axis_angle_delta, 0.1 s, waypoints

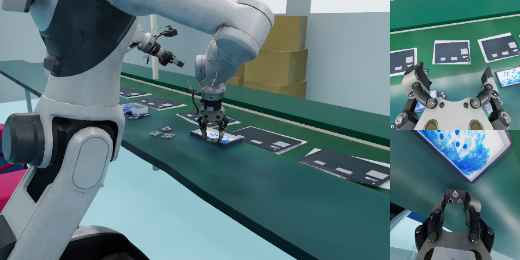R 308 -181 44, 12 12 -99, 70 -72 0, 44. L 460 246 239, 82 -12 -56, -15 -99 -1, 121. Camera -422 -1025 428, 58 75 -30, 79 -61 0

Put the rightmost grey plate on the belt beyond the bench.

right position: 2.3 -2.0 0.2; rotation: 0.03 -0.14 -0.99 4.6; gripper: 3.8
